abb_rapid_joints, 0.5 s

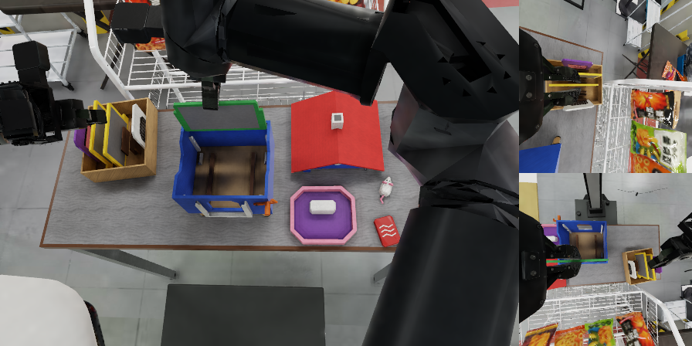R joints -100 -23 93 -90 -34 67 62, 510 -37 265, 1 20 -98, 100 -5 0, 6. L joints -53 49 -53 -92 118 44 61, 564 261 152, 47 3 -88, 8 -100 0, 17. Camera 135 -192 839, 37 11 -92, 0 -99 -12
T_ROB_R: MoveAbsJ [-100.2,-23.4,93.2,-89.9,-33.8,66.9,62.2], vmax, fine, tool0;
T_ROB_R: g_MoveTo 5.8;
T_ROB_L: MoveAbsJ [-52.9,48.9,-53.0,-91.7,117.7,44.1,61.3], vmax, fine, tool0;
T_ROB_L: g_MoveTo 17.0;

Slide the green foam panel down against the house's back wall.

T_ROB_R: MoveAbsJ [-99.1,-23.1,93.5,-88.6,-33.3,65.7,61.8], vmax, fine, tool0;
T_ROB_R: g_MoveTo 0.0;
T_ROB_L: g_MoveTo 18.0;
